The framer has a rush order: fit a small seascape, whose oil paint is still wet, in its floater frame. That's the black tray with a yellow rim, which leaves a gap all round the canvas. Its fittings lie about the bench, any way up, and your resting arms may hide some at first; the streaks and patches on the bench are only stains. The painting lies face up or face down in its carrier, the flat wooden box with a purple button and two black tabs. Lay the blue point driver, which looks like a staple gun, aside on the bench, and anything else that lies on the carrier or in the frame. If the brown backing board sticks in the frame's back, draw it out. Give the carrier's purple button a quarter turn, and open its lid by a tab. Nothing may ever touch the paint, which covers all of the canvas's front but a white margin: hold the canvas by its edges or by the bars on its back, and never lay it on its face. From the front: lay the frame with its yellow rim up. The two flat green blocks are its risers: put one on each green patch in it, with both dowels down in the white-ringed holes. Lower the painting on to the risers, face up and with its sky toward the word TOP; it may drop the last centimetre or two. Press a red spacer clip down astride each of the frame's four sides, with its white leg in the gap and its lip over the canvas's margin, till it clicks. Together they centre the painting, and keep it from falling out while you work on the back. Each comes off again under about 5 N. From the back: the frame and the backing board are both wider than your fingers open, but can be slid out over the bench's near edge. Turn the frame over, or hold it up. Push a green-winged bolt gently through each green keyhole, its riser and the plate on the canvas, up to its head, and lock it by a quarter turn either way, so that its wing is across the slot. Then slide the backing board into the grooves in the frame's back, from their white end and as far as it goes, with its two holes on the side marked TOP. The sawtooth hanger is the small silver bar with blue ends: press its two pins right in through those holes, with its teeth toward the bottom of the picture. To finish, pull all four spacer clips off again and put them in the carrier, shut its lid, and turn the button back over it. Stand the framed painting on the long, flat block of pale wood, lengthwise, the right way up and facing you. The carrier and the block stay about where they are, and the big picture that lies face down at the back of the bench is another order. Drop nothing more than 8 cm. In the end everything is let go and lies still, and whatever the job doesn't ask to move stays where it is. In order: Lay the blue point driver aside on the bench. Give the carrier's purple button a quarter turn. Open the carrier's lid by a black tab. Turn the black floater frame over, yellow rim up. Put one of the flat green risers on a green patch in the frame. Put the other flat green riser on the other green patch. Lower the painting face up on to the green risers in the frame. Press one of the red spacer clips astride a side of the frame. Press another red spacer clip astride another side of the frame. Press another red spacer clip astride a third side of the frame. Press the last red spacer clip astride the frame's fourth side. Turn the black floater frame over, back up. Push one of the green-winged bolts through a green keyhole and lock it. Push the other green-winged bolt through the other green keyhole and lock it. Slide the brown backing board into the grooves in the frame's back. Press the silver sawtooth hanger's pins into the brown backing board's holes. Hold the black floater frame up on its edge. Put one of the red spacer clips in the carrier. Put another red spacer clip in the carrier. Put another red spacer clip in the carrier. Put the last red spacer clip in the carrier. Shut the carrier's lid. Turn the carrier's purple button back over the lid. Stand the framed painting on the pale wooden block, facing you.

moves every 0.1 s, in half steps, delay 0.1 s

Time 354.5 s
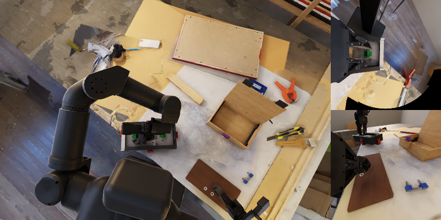C574 R559735223461571559539571441000e570619140 L462728282449586499496498600039e444631307

L500482500
L500466500
L500448504
L500436504
L502458506
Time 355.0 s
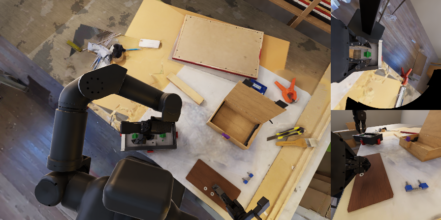C574 R559735223461571559539571441000e570619140 L461718282449586498495499600040e443626306

L502486506e492498502
Le494510506
hold
hold
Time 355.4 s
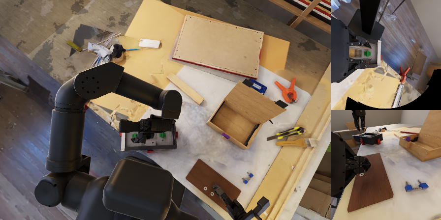C574 R559735223461571559539571441000e570619140 L462717282449586499496498600040e442623305

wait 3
R500502500
R500506500
R500508500
R500508500
R500508500
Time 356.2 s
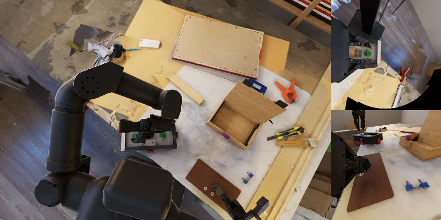C574 R559736223461571559539571441000e571620140 L462717282449586499496498600040e442623305

R500508500
R500508502
R502508502
R502508500
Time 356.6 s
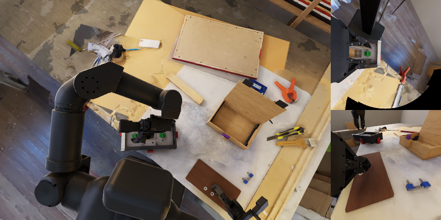C574 R559738223461571559539571441000e572621140 L462717282449586499496498600040e442623305

R500500500
hold
R500498500
hold
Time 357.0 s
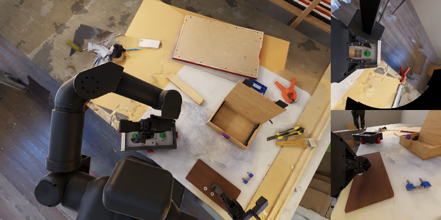C574 R559738223461571559539571441000e572621140 L462717282449586499496498600040e442623305

hold
R496504496
R494506492
R487504485
R481504477
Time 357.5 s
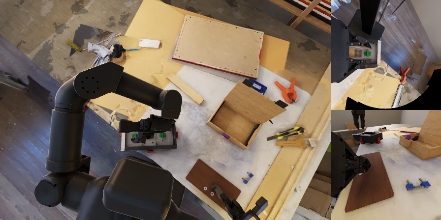C574 R559738223462570560539571441000e571620140 L462717282449586499496498600040e442623305

R480504473
R481504475
R483504477
R483504477
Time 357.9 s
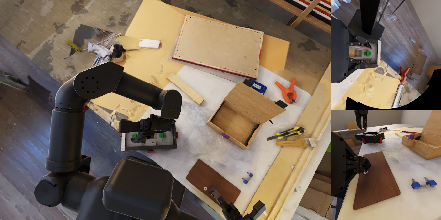C574 R555737218461570560539571442000e568619138 L462717282449586499496498600040e442623305

R485504479
R487504481
R487504481
R489504483
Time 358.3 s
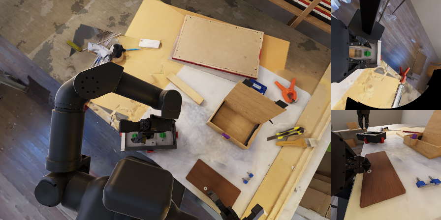C574 R553738216461570560539571442000e566618137 L462717282449586499496498600040e442623305

R489504483
R491504485
R491504485
R493504488
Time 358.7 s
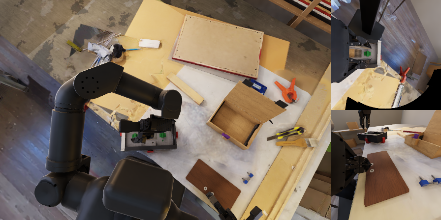C574 R552738214461570560539571442000e564617136 L462717282449586499496498600040e442623305

R493504488
R493504488
R493504488
R493504488
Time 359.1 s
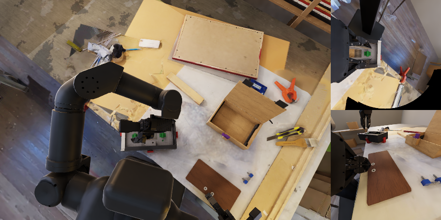C574 R551738213461570560539571442000e563616136 L462717282449586499496498600040e442623305

R493504488
R493504490
R493504490
R493504488
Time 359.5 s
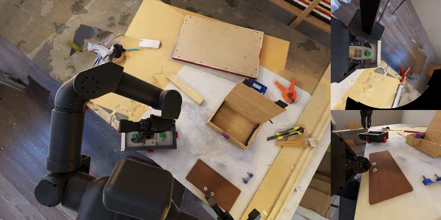C574 R550738212461570560539571442000e562616136 L462717282449586499496498600040e442623305

R493504488
R493504488
R493504488
R495504490
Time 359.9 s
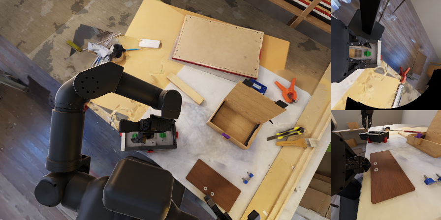C574 R549738210461571559539571441000e562616136 L462717282449586499496498600040e442623305

R496502494
hold
hold
R506500508
R513500517
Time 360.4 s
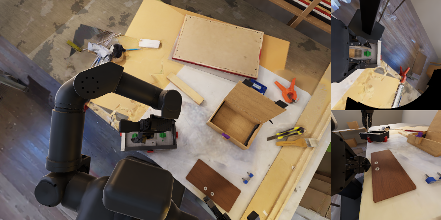C574 R549738210461571559539571441000e562616136 L462717282449586499496498600040e442623305

R519498523
R521498525
R515498517
R513500515
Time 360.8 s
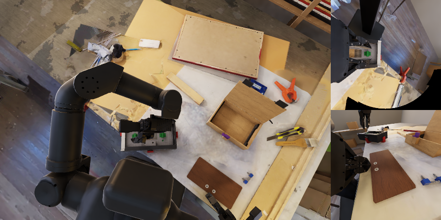C574 R552738214461571559539571441000e565617137 L462717282449586499496498600040e442623305

R517500519
R519498521
R517498519
R513500517
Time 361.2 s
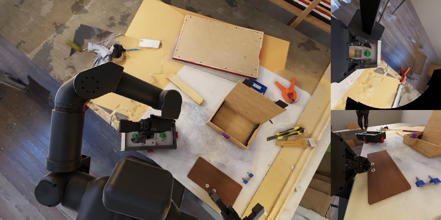C574 R555737217461571559539570441000e567618138 L462717282449586499496498600040e442623305

R511500515
R511498513
R511498513
R511500513
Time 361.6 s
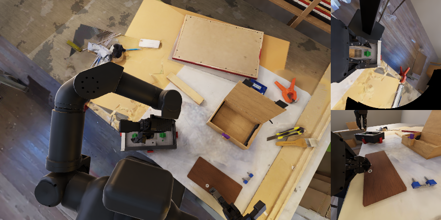C574 R557737220461571559539570441000e569619139 L462717282449586499496498600040e442623305

R507500510
R506502508
R506504508
R508504508
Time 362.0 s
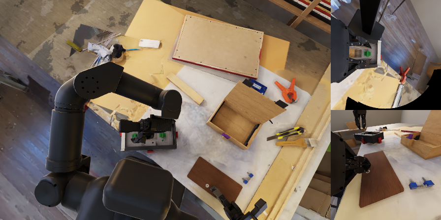C574 R558737221461571559539571441000e570620139 L462717282449586499496498600040e442623305

R508504506
R510506507
R510508507
R512508507
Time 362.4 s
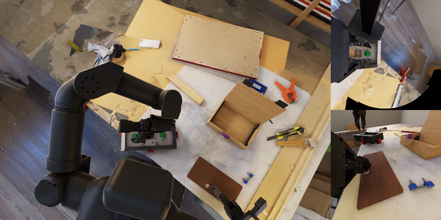C574 R558738222460570559538571441000e572621140 L462717282449586499496498600040e442623305

R512510505
R512512503
R512516501
R500500500500500500500
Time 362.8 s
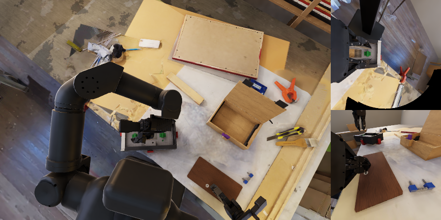C574 R558738223460569560538572442000e572621140 L462717282449586499496498600040e442623305

hold
R502500500
hold
R508494508
R515490517
R517488523
R517488523
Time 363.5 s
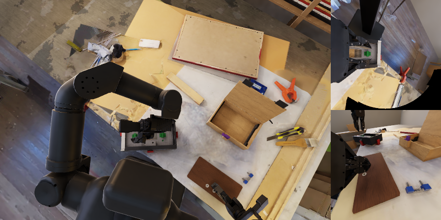C574 R560736226460570559538572441000e573621141 L462717282449586499496498600040e442623305

R515490521
R517494521
R517498525
R518500527
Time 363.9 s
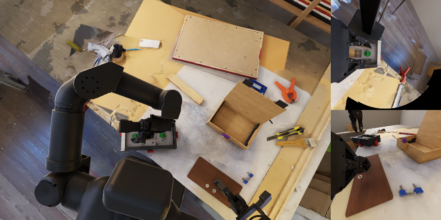C574 R563735230460570559538572441000e576622143 L462717282449586499496498600040e442623305

R516500527
R518500527500500498500
R517498525
R517498525
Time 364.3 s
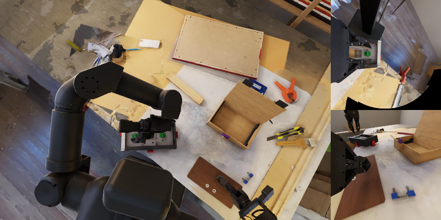C574 R566735235460570559538571441000e579624145 L462717282449586499496498600040e442623305

R515500523
R509498517
R509500515
R511502515
